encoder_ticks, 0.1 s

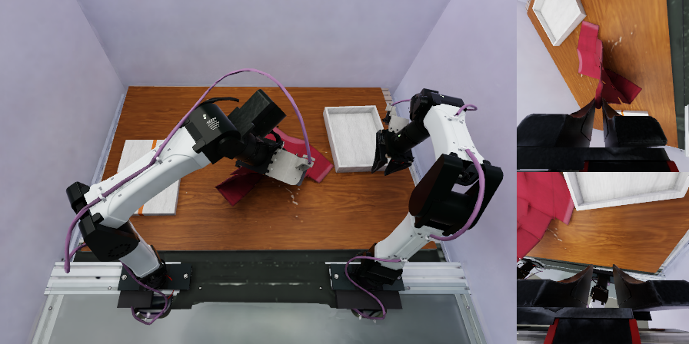R joints -16 103 88 -76 -14 -12, 290 -358 148, 8 22 -97, -8 -97 -23, 40. L joints -57 96 108 -71 1 63, 240 4 282, 27 -45 -85, -81 37 -46, 12. Camera -118 20 844, 49 -1 -87, 0 -100 2
1861,3215,3050,1186,1891,1912,40,1403,3142,3279,1237,2064,2762,12

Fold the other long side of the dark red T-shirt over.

1885,3178,3003,1177,1986,1891,40,1443,3108,3350,1228,2063,2804,0
